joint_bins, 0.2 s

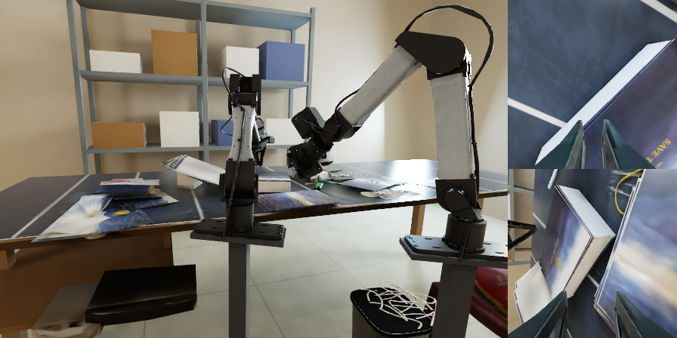R joints 59 100 53 8 24 94, 292 121 101, 71 39 -58, -37 -50 -79, 40. L joints 10 137 127 -70 14 41, 506 276 88, 21 -21 -95, -54 -84 7, 18. Camera -602 85 275, 97 18 -19, 19 -98 1

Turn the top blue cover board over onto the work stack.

135 151 139 147 138 141 96 128 128 128 128 128 128 48
